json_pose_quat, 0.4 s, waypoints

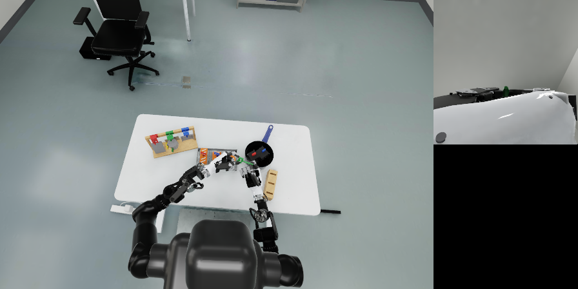R 410 -139 255, 42 17 89, 91 -14 -40, 6, tips -54 123 195, -56 169 188, -63 128 153, -84 130 144, -104 131 134. L 420 -86 262, 6 -87 49, 92 -14 -36, 23, tips 38 128 191, 44 180 195, 56 130 159, 76 134 150, 96 137 141. Camera 67 10 1147, 43 2 -90, 7 -100 2
{"right": {"position": [0.410, -0.139, 0.255], "rotation": [0.652, -0.219, 0.079, -0.722], "gripper": 0.006, "thumb": [-0.054, 0.123, 0.195], "index": [-0.056, 0.169, 0.188], "middle": [-0.063, 0.128, 0.153], "ring": [-0.084, 0.130, 0.144], "little": [-0.104, 0.131, 0.134]}, "left": {"position": [0.420, -0.086, 0.262], "rotation": [0.491, 0.259, 0.434, -0.709], "gripper": 0.023, "thumb": [0.038, 0.128, 0.191], "index": [0.044, 0.180, 0.195], "middle": [0.056, 0.130, 0.159], "ring": [0.076, 0.134, 0.150], "little": [0.096, 0.137, 0.141]}}

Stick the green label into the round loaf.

{"right": {"rotation": [0.652, -0.215, 0.082, -0.722], "gripper": 0.000}, "left": {"position": [0.421, -0.093, 0.264], "rotation": [0.489, 0.253, 0.438, -0.711], "gripper": 0.025, "thumb": [0.038, 0.129, 0.191], "index": [0.045, 0.179, 0.195]}}
